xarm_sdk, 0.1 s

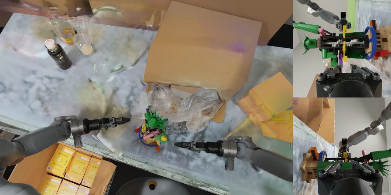R 296 -101 154, 13 99 0, 0 0 100, 22. L 412 110 158, 11 -99 -1, 0 1 -100, 24. Camera 151 36 1158, 34 -1 -94, -4 -100 0
right.set_servo_cartesian([295.6, -100.8, 154.5, 90.0, 0.2, 172.6])
right.set_gripper_position(188)
left.set_servo_cartesian([411.9, 110.4, 157.9, -90.6, -0.1, -173.6])
left.set_gripper_position(197)

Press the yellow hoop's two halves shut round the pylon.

finish()
